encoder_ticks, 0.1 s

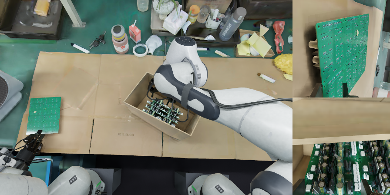R joints 136 -12 -110 -124 6 115 49, 415 -49 204, -32 15 -93, -43 -90 0, 77. L joints 48 19 31 -157 -91 110 76, 242 579 40, 86 -12 -49, 50 5 86, 32. Camera 164 7 1073, 28 1 -96, 4 -100 0
3599,1913,795,636,2120,3355,2604,77,2599,2269,2399,260,1013,3304,2910,32

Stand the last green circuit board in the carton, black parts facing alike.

3525,1995,848,665,2192,3278,2553,78,2589,2309,2372,290,975,3301,2911,32
